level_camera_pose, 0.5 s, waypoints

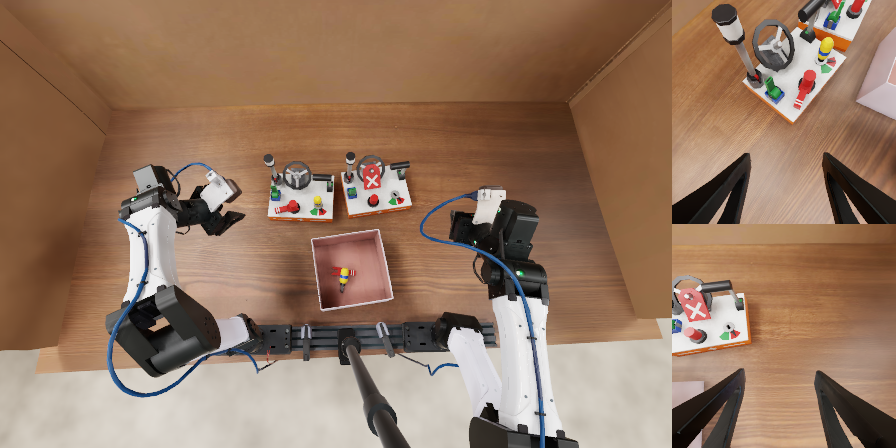R 308 681 244, 3 71 70, 100 0 -4, 60. L -253 725 279, 50 77 40, 62 1 -79, 59. Camera 899, 0 95 31, 100 0 0
R577670311503571570600500496060 L437681320550577540562501421059

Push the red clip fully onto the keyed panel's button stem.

R577670311503571571600500496060 L431683319542582539568500427060
